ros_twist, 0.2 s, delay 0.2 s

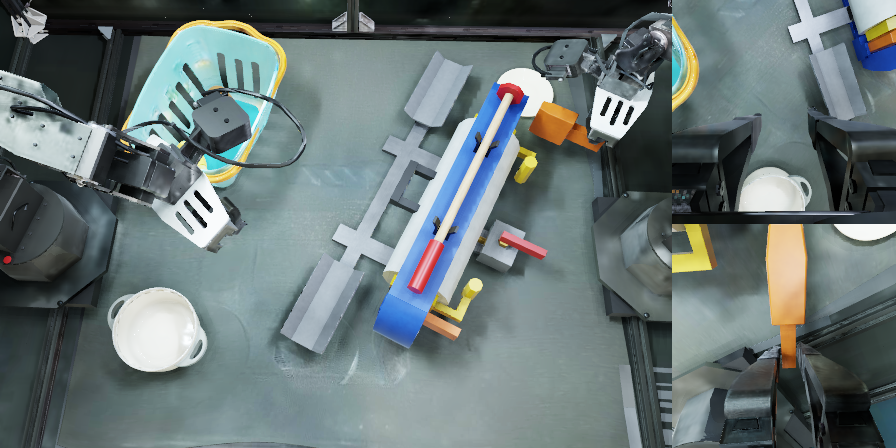R 168 -364 97, -1 -1 -100, 88 -47 -1, 12. L -21 156 206, 12 -37 -92, -73 -66 17, 35. Camera -280 9 855, 36 2 -93, 2 -100 -1

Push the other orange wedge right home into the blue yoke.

right_twist: {linear: {x: -0.024, y: 0.027, z: -0.006}, angular: {x: 0.00, y: 0.00, z: 0.00}}
right_gripper: {position: 0.000}
left_twist: {linear: {x: 0.000, y: 0.000, z: 0.000}, angular: {x: 0.00, y: 0.00, z: 0.00}}
left_gripper: {position: 0.035}
